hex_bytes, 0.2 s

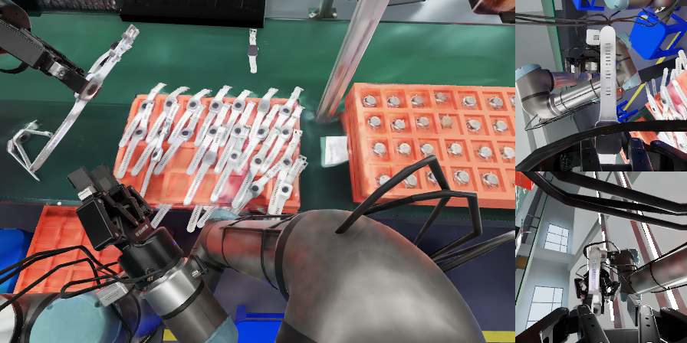R -234 338 138, -53 -43 72, 7 -88 -48, 48. L -253 301 263, 79 39 -47, -14 86 48, 35. Camera 710, -1 92 39, 100 1 0

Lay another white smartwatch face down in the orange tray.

8008008008008008007268057D5813816804814FFD
